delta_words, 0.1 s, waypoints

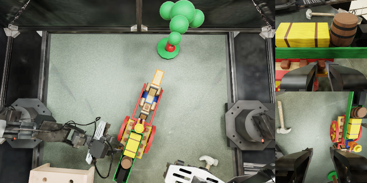R 127 588 -132, -11 99 9, -94 -13 32, 32. L -68 759 -103, 81 49 -31, -35 0 -93, 11. Camera 861, 0 99 15, 100 0 0

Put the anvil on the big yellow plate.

R right 40 down 12 away 25 tipaway 1 tipright 3 open 1 L right 0 tipright 1 close 11
